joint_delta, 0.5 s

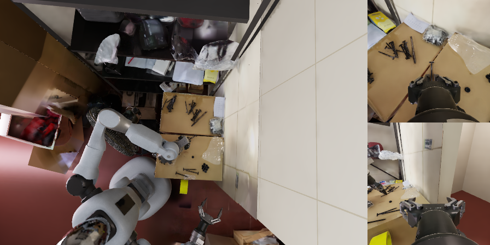R joints -105 58 70 133 41 -33 -23, 420 -342 179, 92 27 -29, 28 -96 0, 102. L joints 152 59 -101 -98 -147 18 -60, 559 35 56, 45 -8 -89, -16 -99 0, 16. Camera 497 26 1415, 8 9 -99, 75 -66 0

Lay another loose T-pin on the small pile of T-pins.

L499502500503497502500484
